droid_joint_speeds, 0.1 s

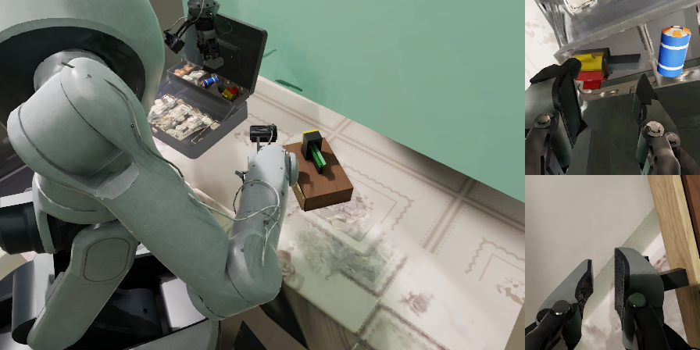R joints -49 -55 16 -94 -52 -10 36, 345 15 38, 21 60 -77, 94 -33 0, 16. L joints -8 -6 25 -109 162 -22 59, 297 370 172, -4 -21 -98, -11 97 -20, 37. Camera 70 -662 844, 24 63 -74, 93 -36 0

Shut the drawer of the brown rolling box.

[0.02, -0.02, 0.01, 0.05, 0.02, -0.05, -0.01, 0.87, 0.00, 0.00, 0.00, 0.00, 0.00, 0.00, 0.00, 0.70]
